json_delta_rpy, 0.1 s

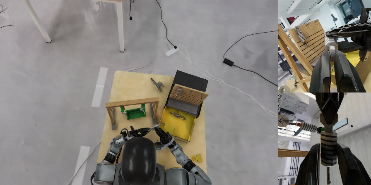R 233 -73 154, 59 72 36, -54 2 84, 20. L 219 -32 144, 35 -89 28, -75 -45 -48, 6. Camera 9 22 1073, 42 1 -91, 7 -100 2

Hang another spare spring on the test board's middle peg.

{"right": {"grip": 0.00}, "left": {"position": {"x": 0.2, "y": -0.1, "z": 0.9}, "rotation": {"roll": 0.1, "pitch": -0.2, "yaw": 0.1}, "grip": 0.32}}
